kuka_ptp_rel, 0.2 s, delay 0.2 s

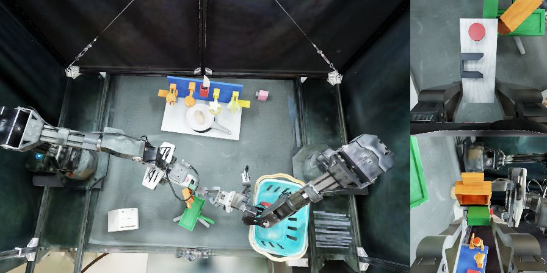R joints 36 8 35 -101 60 -136, -109 -11 191, 40 89 -22, 9 20 98, 31. L joints -5 -6 24 -8 54 21, -50 100 158, -13 -30 -95, -92 39 1, 40. Camera -192 -20 1043, 30 0 -95, 3 -100 1

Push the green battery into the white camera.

R: PTP_REL {A1 0.87, A2 -0.81, A3 0.57, A4 0.79, A5 0.56, A6 -0.42}
R: GRIP(0.0)
L: PTP_REL {A1 -0.04, A2 0.03, A3 -0.11, A4 0.01, A5 -0.02, A6 -0.09}
L: GRIP(0.0)
